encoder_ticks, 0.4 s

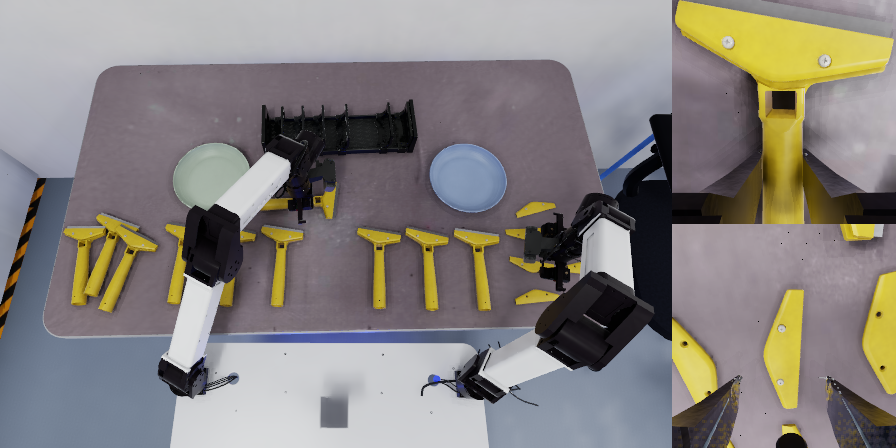R joints -35 102 72 -58 0 -114, 267 -483 57, 0 0 -100, 98 -18 0, 53. L joints -27 138 118 -66 2 58, 425 80 16, 1 -6 -100, -100 -9 -1, 24. Camera 11 -6 964, 35 0 -94, 1 -100 0
1652,3203,2862,1386,2044,755,53,1736,3622,3389,1292,2066,2707,24

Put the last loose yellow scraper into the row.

1652,3203,2862,1386,2044,755,53,1708,3552,3373,1242,2060,2529,0
